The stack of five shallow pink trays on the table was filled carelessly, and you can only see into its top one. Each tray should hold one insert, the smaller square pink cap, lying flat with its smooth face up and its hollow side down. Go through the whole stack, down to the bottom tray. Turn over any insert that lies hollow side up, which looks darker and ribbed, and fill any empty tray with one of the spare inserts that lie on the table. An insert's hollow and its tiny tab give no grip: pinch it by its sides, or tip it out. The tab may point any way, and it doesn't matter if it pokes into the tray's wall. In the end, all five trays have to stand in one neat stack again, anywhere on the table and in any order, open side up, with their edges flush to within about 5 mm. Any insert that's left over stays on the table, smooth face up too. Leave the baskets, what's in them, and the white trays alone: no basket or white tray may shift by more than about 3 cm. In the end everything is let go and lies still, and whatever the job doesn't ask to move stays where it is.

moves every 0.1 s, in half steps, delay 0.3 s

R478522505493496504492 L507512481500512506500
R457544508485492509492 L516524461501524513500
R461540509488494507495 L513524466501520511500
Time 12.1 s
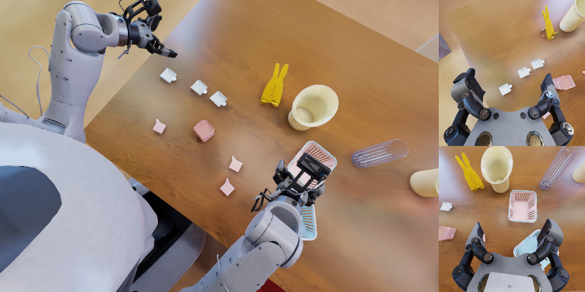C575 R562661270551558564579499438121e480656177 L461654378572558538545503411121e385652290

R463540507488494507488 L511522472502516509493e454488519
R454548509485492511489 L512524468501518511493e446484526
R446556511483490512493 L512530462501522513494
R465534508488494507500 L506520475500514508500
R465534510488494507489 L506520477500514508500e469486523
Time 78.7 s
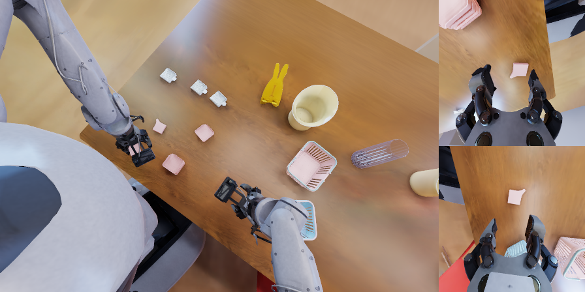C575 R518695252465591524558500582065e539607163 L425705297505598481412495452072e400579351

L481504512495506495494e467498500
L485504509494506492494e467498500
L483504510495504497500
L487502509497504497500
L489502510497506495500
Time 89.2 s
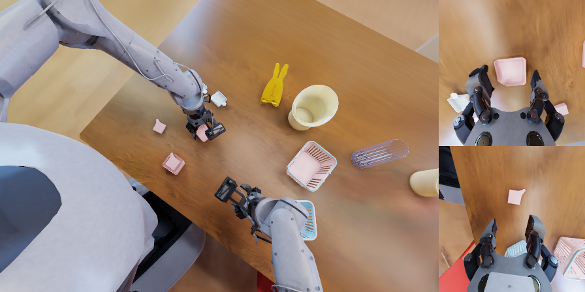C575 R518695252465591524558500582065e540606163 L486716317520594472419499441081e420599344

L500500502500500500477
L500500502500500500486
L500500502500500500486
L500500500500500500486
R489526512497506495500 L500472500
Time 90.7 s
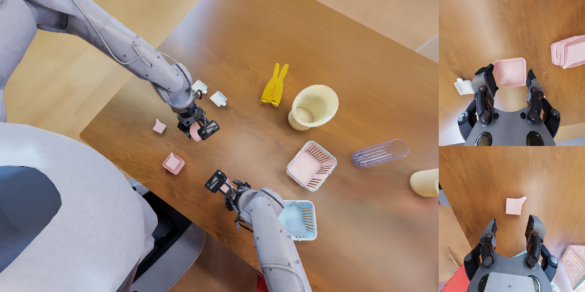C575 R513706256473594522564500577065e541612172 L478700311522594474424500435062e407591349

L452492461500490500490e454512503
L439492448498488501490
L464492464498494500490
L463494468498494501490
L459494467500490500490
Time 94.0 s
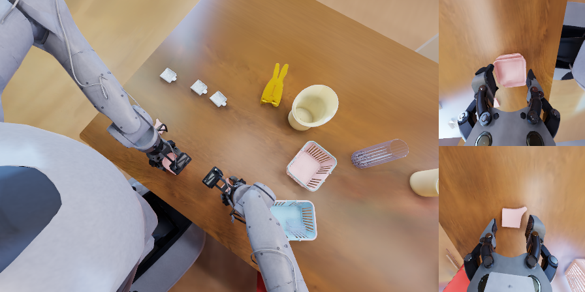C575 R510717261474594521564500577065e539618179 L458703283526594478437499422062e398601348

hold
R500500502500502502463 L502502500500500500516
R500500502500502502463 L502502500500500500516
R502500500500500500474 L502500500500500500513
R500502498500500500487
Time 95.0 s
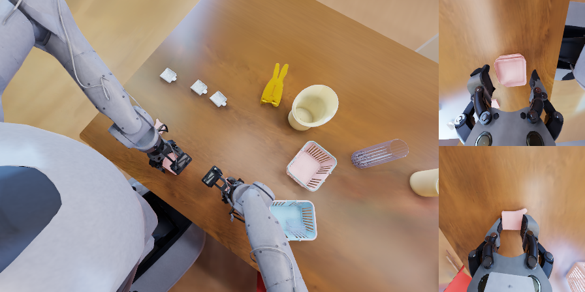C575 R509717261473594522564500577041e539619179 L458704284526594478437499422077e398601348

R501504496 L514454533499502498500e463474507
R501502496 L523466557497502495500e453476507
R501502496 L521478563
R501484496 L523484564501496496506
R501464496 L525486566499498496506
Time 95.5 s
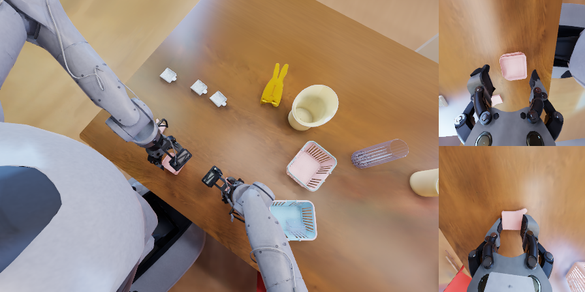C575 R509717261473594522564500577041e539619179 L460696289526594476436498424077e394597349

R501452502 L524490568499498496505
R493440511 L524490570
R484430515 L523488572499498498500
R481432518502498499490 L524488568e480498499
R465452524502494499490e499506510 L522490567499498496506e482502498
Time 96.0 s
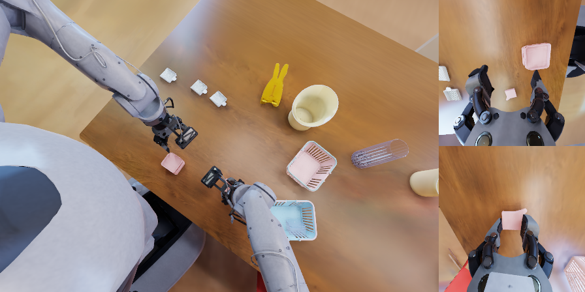C575 R508710260473594520564502577041e540617178 L465693303528593475436498423083e387593350

R445470531502492500490e496522526 L521492563499498496506
R428478533503492503490 L521492565
R426482531501490502490 L519490554499500498500
R426484531501490502490 L516492543
R428484531501490502490 L513494538
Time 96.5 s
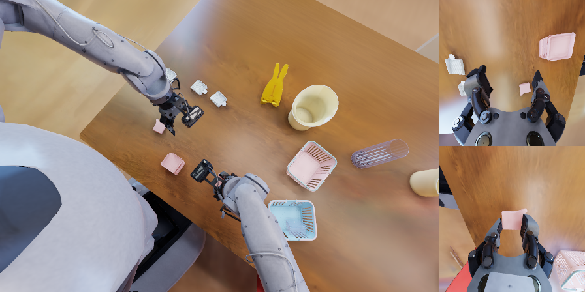C575 R499700265473594520561500579041e540617181 L470691319530591473436499423088e385591350

R427484529501490502490 L509496521
R426484531502490500490 L504498509
R426484531501490502490 Le492506498
R429484529501492502490e477530550
R440488526500494500490e477526544
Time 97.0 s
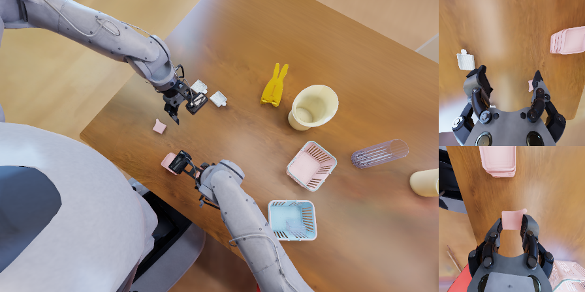C575 R483698272472594518556500583041e538623193 L472690326531591473436499423088e386591350

R445488523501494502490
R458488520501494502490
R472492512
R477494509
R480494507500496500490
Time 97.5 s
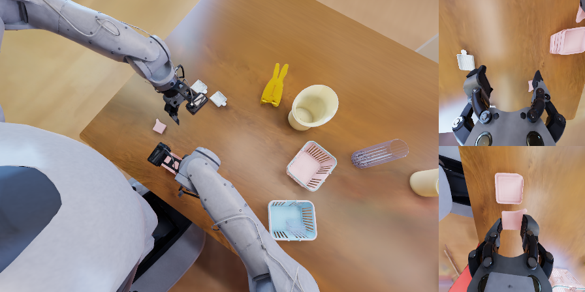C575 R469695278470594517551500586041e534628203 L472689326531591473436499423088e385591350

R480494507
R482494508
R483494508e503488521
R484494506e503486521
R489494510502496500490
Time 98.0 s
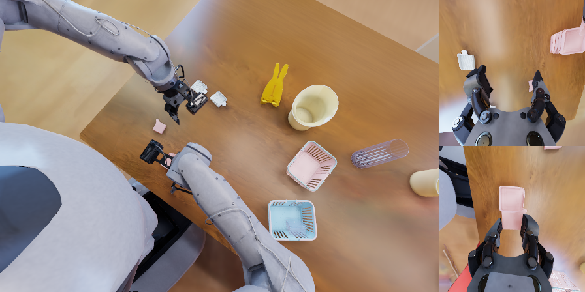C575 R464694280470594517549500587041e532629207 L472689326531591473436499423088e385591350

R490494508
R495494505
R497494503
R501496502
R501496502
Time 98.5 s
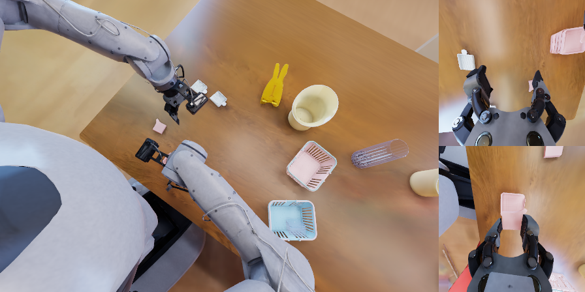C575 R461694280469594516548501588041e532628210 L472689326531591473436499423088e385591350

R501496502
R501496502
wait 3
R485514509
R471528515500502500490
R470532511
R476530506
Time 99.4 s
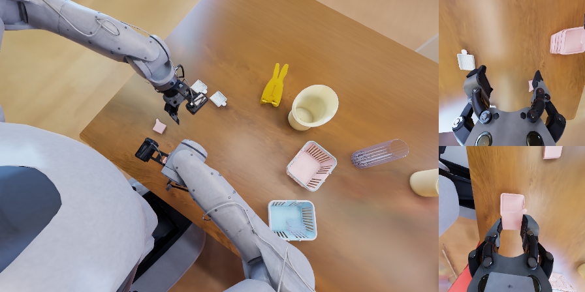C575 R461694282470594517548500588041e531628211 L472689326531591473436499423088e385591350

R489526503
R492524498
R497514497
R497508497
R496502499500502500514
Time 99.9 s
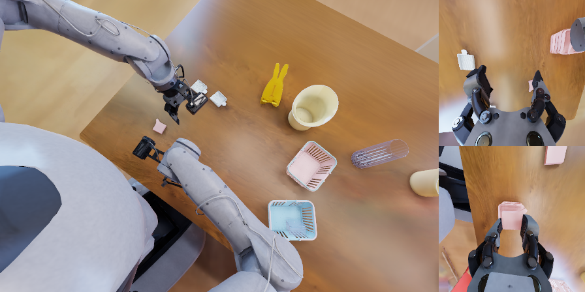C575 R457701284470594517549500587041e528631214 L472689326531591473436499423088e385591350

R496502499500502500509
R496502499500500500506
hold
hold
hold
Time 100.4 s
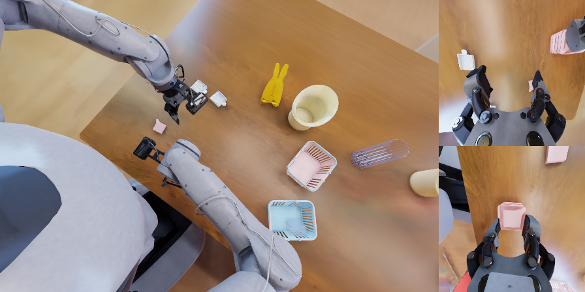C575 R457702284470594517550500587050e528631214 L472689326531591473436499423088e385591350

R505478497
R512452495
R536452486
R559470478503502503500
R567484473
R569488472501506502507
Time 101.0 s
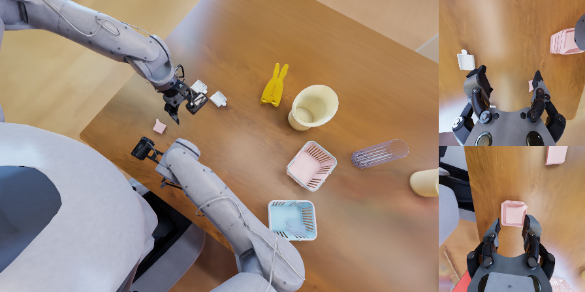C575 R459695282469594517549501587050e530629211 L472689326531591473436499423088e385591350

R569488472503506503507
R569492470501504502505
R571492471502504500505
R572490469501504502500
R571492471
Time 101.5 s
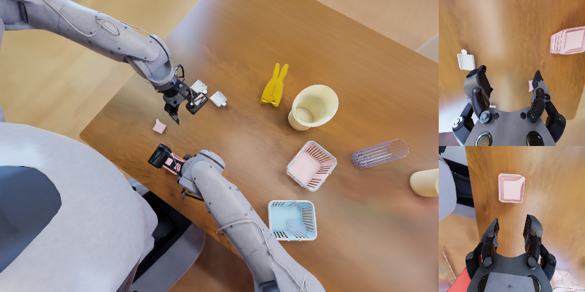C575 R474693274467592519551501586056e537623197 L472689326531591473436499423088e385591350

R568492474502504500500
R560492476502504500500e503482445
R553492478502504500500e500486452
R539494483
R528496488
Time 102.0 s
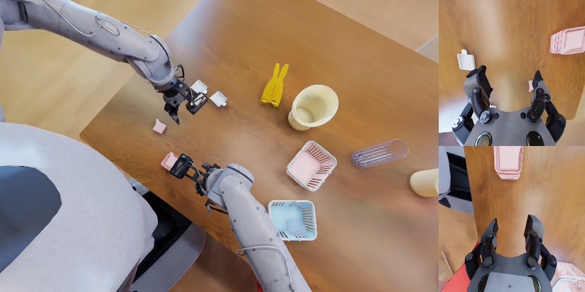C575 R490691267465592520552501586060e541617184 L472689326531591473436499423088e385591350

R523498491502502500506
R522496493502502500506
R523498491
R518498494
R517496496
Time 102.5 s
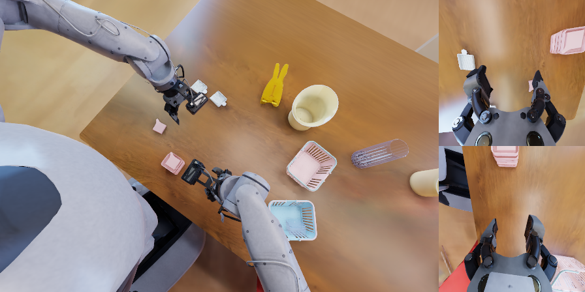C575 R496690264464591522553500585065e541614177 L472689326531591473436499423088e385591350

R519496497502502500500
R519496497
R516498496
R508498500
R504498501
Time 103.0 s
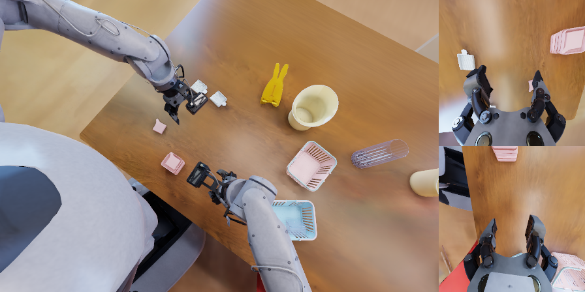C575 R499690262464591522553501585065e541613174 L472689326531591473436499423088e385591350

R503498503
R503496503
R503496503
R502498500
hold
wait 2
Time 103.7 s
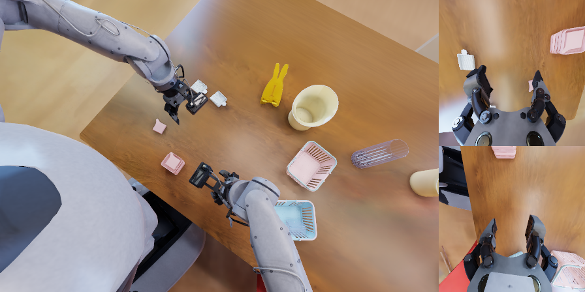C575 R500690262464591522554500584065e541612173 L472689326531591473436499423088e385591350

hold
hold
hold
hold
hold
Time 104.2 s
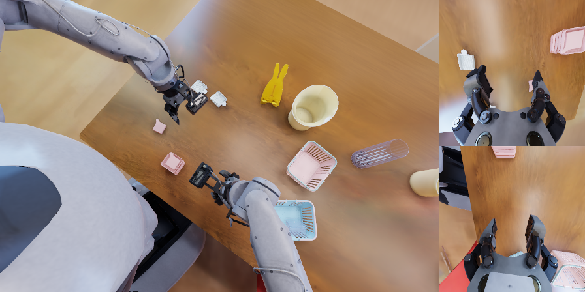C575 R500690262464591523554500584065e541612173 L472689326531591473436499423088e385591350

hold
hold
hold
hold
hold
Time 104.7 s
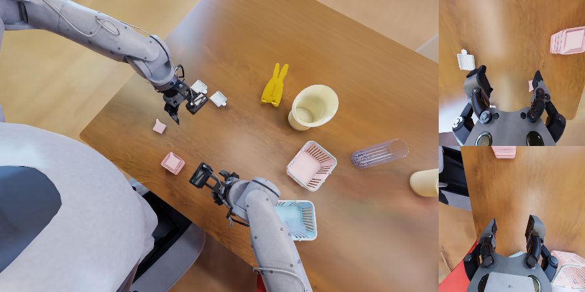C575 R500690262464591523554500584065e541612173 L472689326531591473436499423088e385591350

hold
hold
hold
hold
hold
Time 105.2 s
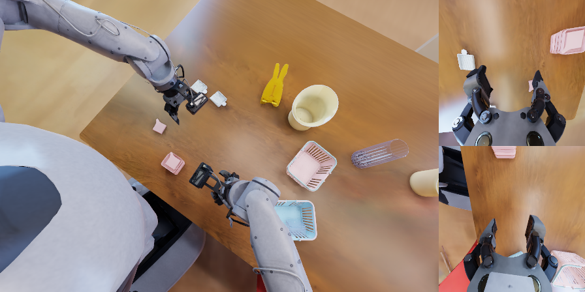C575 R500690262464591523554500584065e541612173 L472689326531591473436499423088e385591350

done
